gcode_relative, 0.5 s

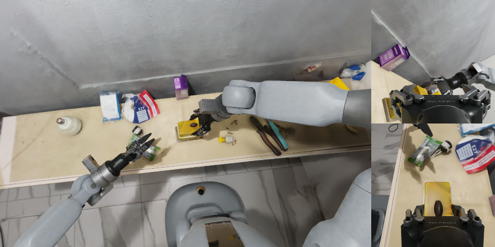R 423 30 102, -2 48 -88, 100 2 -1, 59. L 389 177 189, 55 -83 3, -41 -24 88, 101. Camera 228 54 906, 26 0 -97, -12 -99 -3

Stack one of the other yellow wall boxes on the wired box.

T1 G91 G1 X-0.5 Y2.9 Z-15.6 A-0.1 B0.0 C0.1 S18.2
T2 G91 G1 X0.0 Y0.0 Z0.0 A0.0 B0.0 C0.0 S101.8
